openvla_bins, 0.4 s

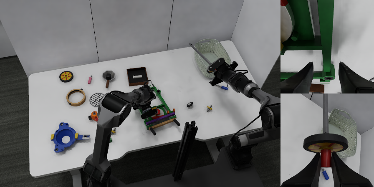R 359 -109 1352, -14 -30 94, 75 -66 -9, 16. L -6 55 1422, -15 25 96, -93 30 -22, 39. Camera 1231, 0 -58 -81

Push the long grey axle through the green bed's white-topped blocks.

128 128 128 128 128 128 0 125 130 138 128 128 128 97
